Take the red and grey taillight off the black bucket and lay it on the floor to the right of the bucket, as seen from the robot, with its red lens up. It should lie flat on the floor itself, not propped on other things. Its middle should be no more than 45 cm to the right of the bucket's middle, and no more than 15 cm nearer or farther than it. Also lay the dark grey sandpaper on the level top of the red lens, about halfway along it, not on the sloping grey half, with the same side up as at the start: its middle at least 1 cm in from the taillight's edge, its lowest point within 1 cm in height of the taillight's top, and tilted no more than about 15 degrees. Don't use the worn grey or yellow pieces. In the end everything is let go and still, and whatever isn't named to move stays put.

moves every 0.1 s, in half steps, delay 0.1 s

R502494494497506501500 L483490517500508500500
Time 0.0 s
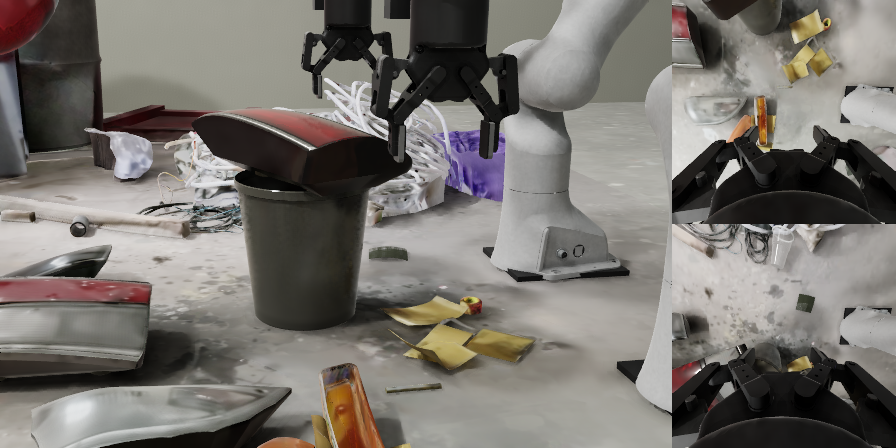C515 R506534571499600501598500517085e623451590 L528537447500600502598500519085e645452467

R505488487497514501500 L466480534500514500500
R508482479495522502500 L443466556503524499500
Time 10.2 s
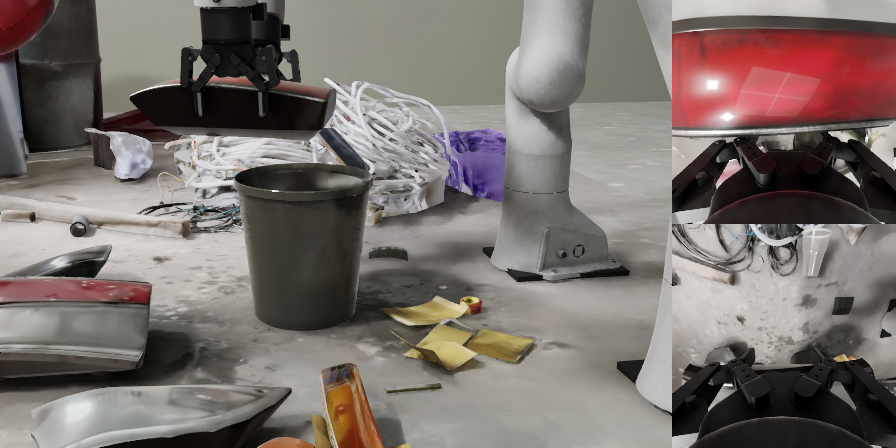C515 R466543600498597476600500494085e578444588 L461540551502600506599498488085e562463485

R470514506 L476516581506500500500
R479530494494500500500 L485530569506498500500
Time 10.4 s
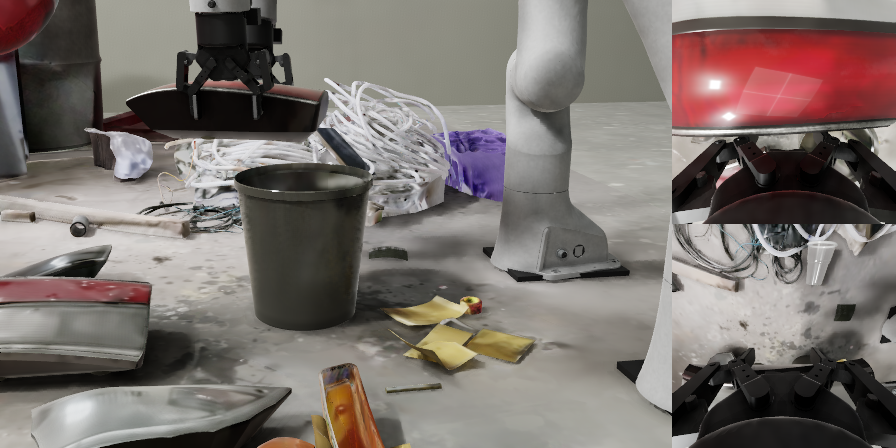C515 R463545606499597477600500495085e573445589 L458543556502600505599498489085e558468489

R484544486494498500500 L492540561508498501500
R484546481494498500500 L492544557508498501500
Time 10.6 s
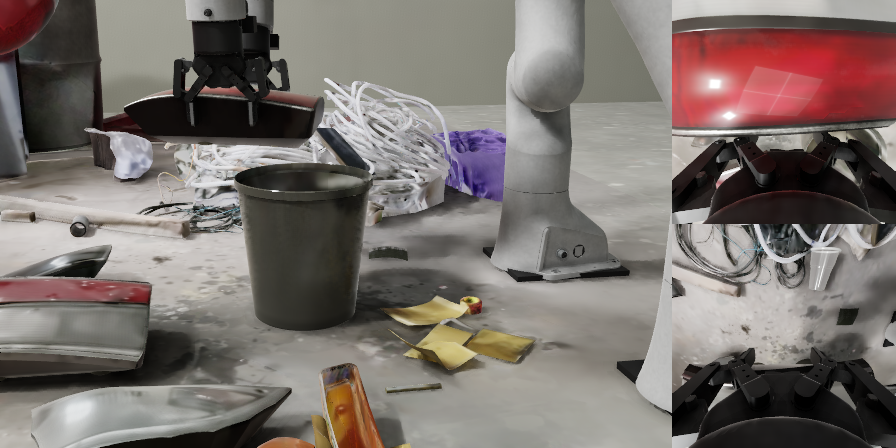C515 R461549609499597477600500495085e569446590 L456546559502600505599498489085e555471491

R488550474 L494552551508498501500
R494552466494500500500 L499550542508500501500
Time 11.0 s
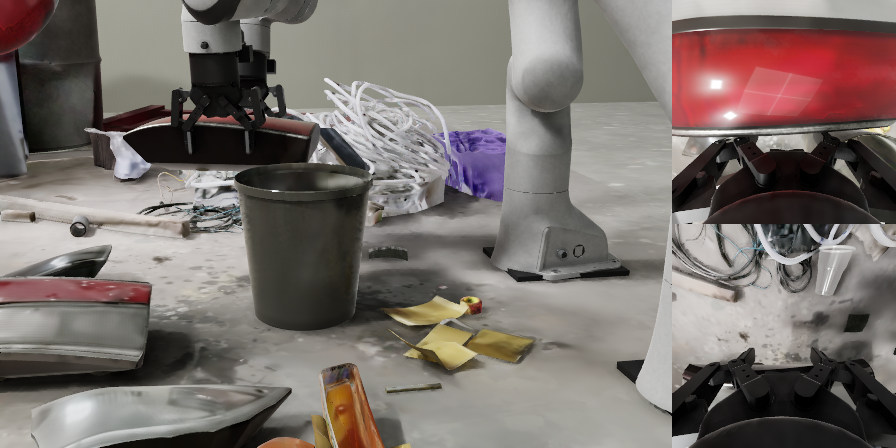C515 R459561611499597476600500494085e562448591 L455558561503600505599498489085e552476493

R494554464494498500500 L502554541508498501500
R496550464494498500500 L504548542507498503500
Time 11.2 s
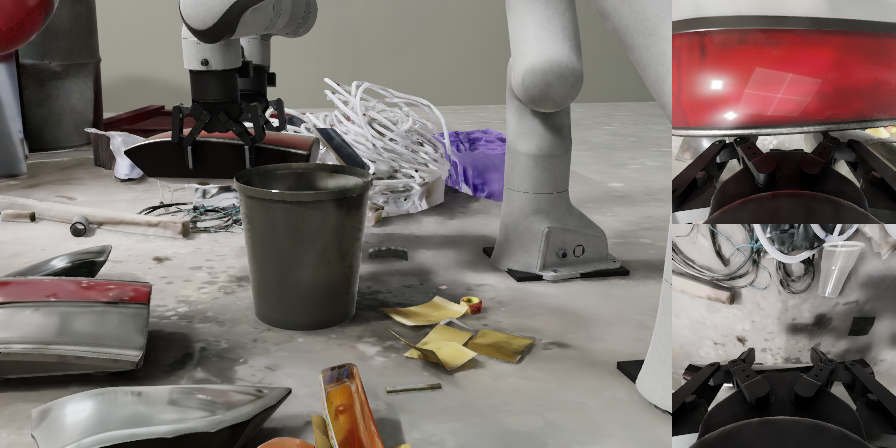C515 R459567611499597477600500494085e559449592 L455564562503600505599497489085e551478494

R496554464494498500500 L502554541507498503500
R497554463494498500500 L502554539507498503500
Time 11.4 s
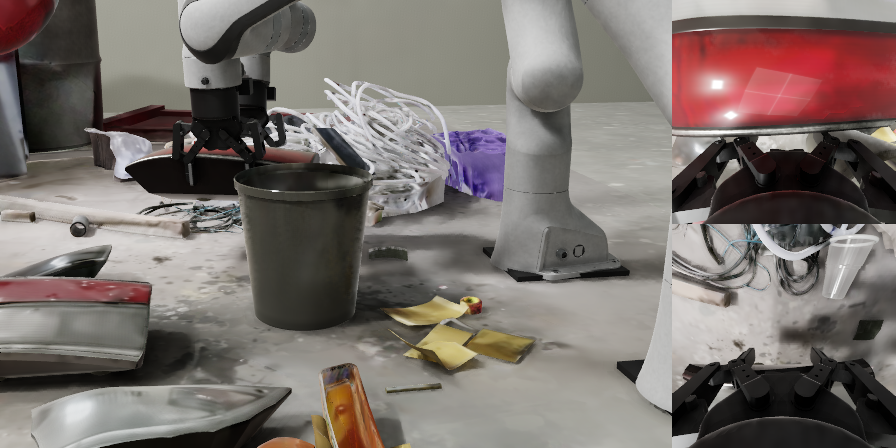C515 R459573612499597477600500495085e555451592 L454571562503600505599498489085e550480495

R498550461494498500500 L502548539508500501500
R496556460 L502552539508500501500
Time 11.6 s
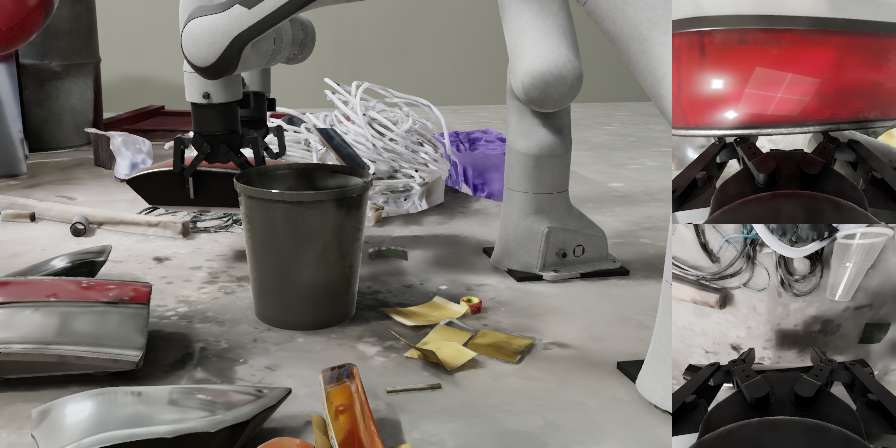C515 R459580612499597476600500495085e552452593 L454577562503600505599498489085e549481495

R496552460494498500500 L502550539508500501500
R498550461494498500500 L504548540508498501500
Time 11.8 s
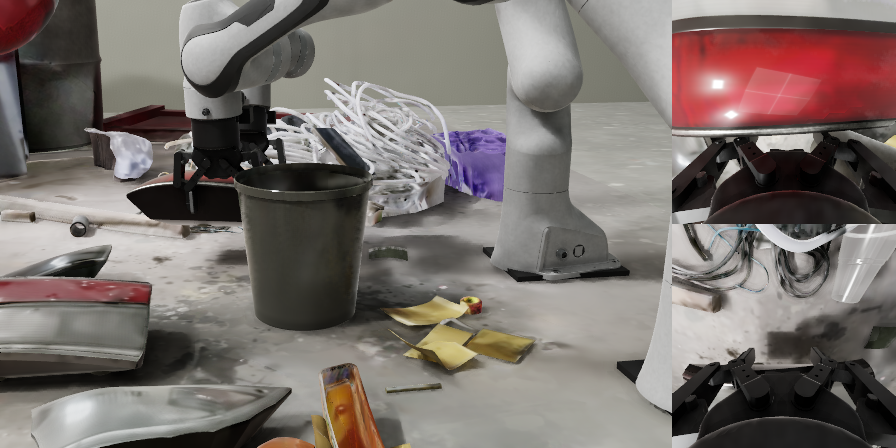C515 R459585612499597476600500494085e549454593 L454583562503600505599497489085e548484496

R498544461 L504544540509498503500
R498530461494498500500 L505530538507498503500
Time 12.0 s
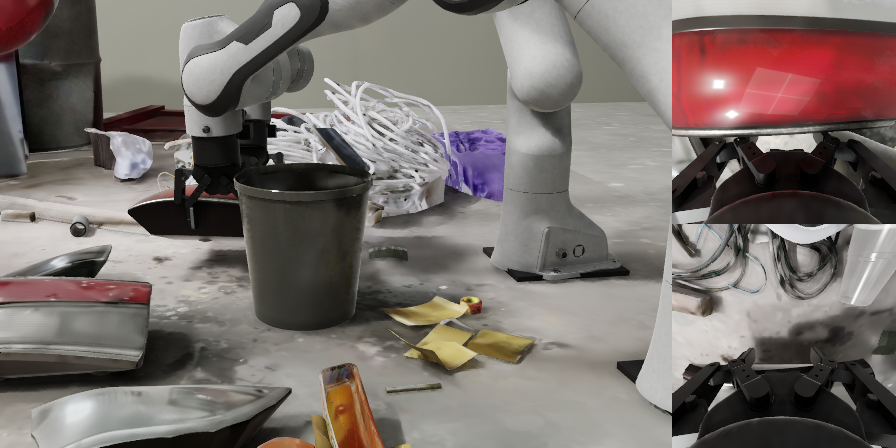C515 R459592612499597477600500494085e545456594 L454589562503600505599497489085e547486497

R498528459494498498500 L506522536507500503500
R498524461 L503520537508500501500
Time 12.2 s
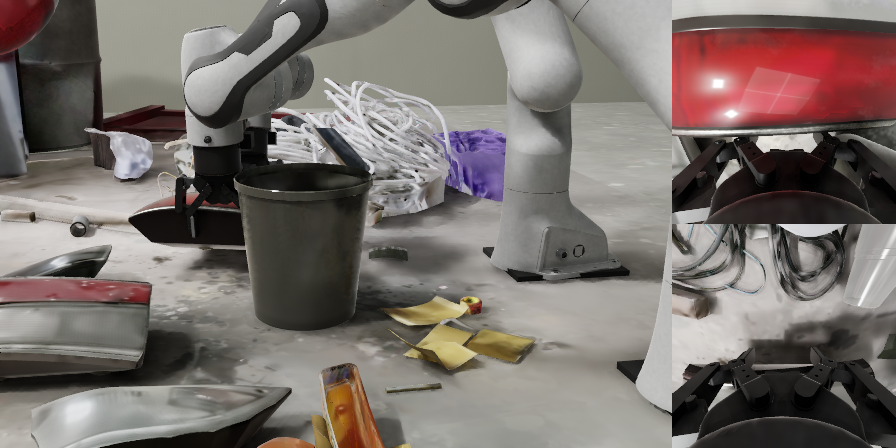C515 R459595612499597476600500495085e543458594 L454592562503600505599498489085e546487497

R496514460494498500500 L502512539508500501500
R498508459494498500500 L503508537508498501500
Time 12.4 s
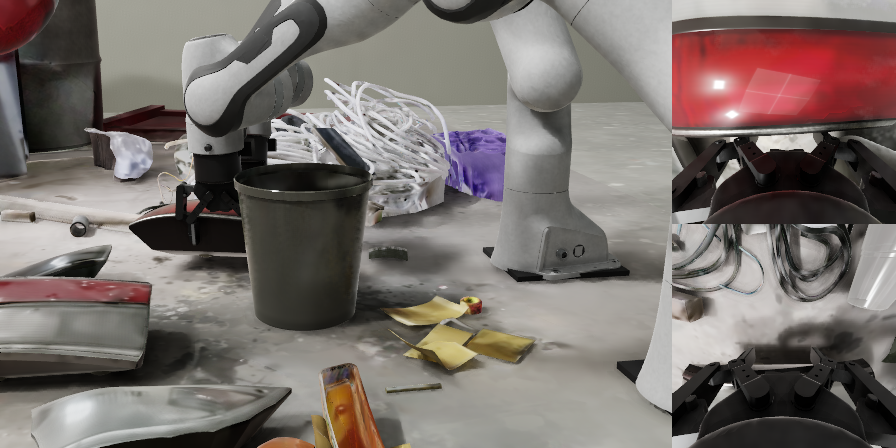C515 R459598612499597477600500495085e541459594 L454595562503600505599498489085e546489497

R498508461494498500500 L503506537508498501500
R498512459494498500500 L506508536508498501500
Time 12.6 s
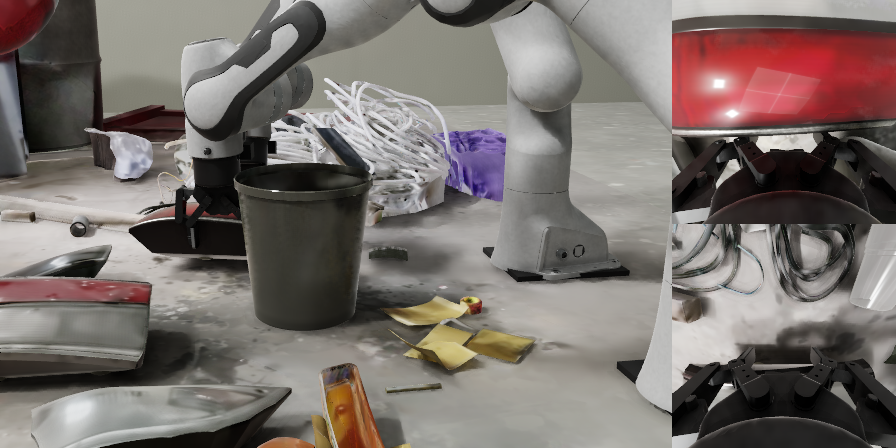C515 R459599612499597477600500494085e541460594 L454597562503600505599498489085e545489497

R498512459494498500500 L506508536508498501500
R498510461494498500500 L505506538508500501500
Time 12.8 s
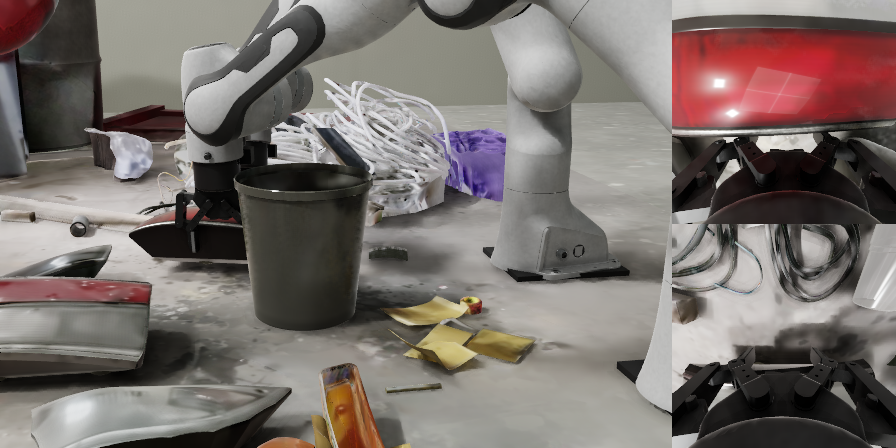C515 R459601612499597476600500494085e540460594 L454598562503600505599498489085e545490498

R498508461494498498500 L503504537508500501500
R498502461494498498500 L503498537508500501500
